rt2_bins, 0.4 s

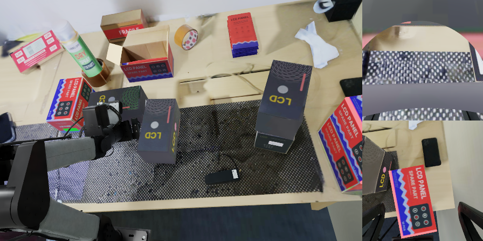R 279 -362 307, 45 -1 -89, -2 -100 1, 98. L 361 352 18, 64 5 -77, 13 -99 4, 98. Camera 11 -10 705, 47 20 -86, 9 -98 -18

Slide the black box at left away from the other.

0 128 128 128 128 128 128 0 137 130 128 129 128 130 0
